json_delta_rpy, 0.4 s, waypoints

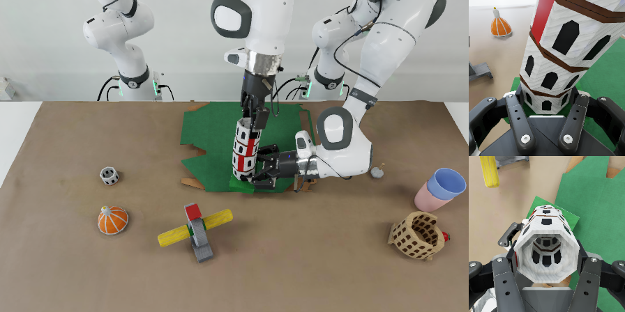R 503 32 239, 31 -12 -94, -93 -24 -27, 63. L 541 25 104, -17 -89 -42, -98 18 1, 64. Camera 1045 -31 878, -58 3 -81, 2 100 2

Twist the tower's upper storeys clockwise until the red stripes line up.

{"right": {"position": {"x": 0.6, "y": -0.4, "z": -0.4}, "rotation": {"roll": -0.2, "pitch": 0.0, "yaw": 0.2}, "grip": 0.33}, "left": {"position": {"x": -1.4, "y": -1.6, "z": 0.5}, "rotation": {"roll": -0.1, "pitch": -0.1, "yaw": -0.2}, "grip": 0.27}}
